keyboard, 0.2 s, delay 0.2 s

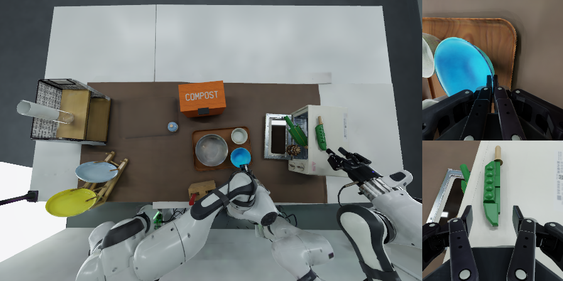R 557 599 10, -8 71 70, 99 -1 12, 52. L 182 799 -83, -7 90 44, 11 44 -89, 4. Camera 874, 0 100 9, 100 0 0

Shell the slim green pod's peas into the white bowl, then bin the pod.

R> d1 L> f2 x4
